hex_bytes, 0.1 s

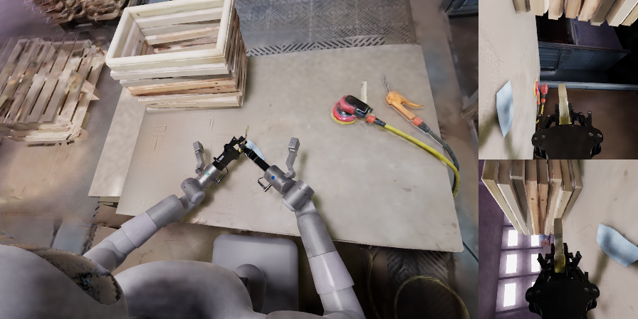R -135 741 336, -65 17 74, 18 98 -6, 21. L -144 745 369, 74 -8 67, -16 -99 5, 18. Camera 861, -19 91 37, 98 20 0

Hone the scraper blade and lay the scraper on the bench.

80780D7FF8008008007F27F78088037FC7F57FDFFF
